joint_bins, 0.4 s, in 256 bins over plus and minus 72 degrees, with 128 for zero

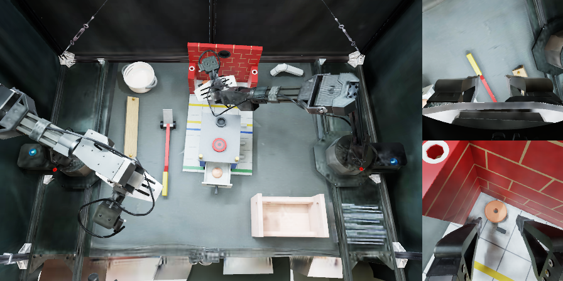R joints -21 30 4 -56 37 88, 290 13 40, 64 26 -73, 39 -92 1, 47. L joints -26 -6 4 0 102 88, -120 205 239, 8 15 -99, 41 89 17, 34. Camera -256 16 965, 33 -1 -95, -1 -100 1

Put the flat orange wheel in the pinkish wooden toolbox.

126 134 125 124 124 132 195 128 128 128 128 128 128 139
